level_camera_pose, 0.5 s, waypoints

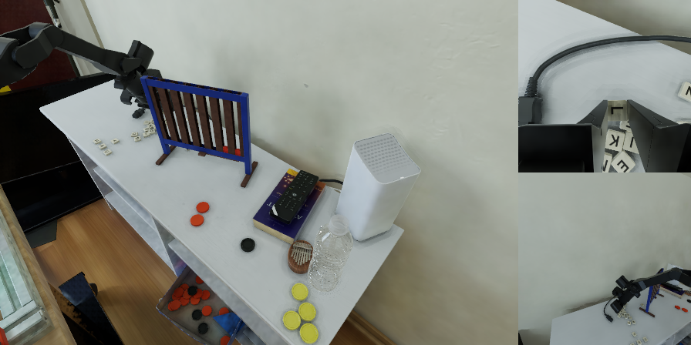R -338 528 851, 16 87 48, 95 -1 -30, 15. Camera 567, -1 70 72, 100 1 0
R416632463516587548595499470015

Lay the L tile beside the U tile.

R404629438493593536596498527009
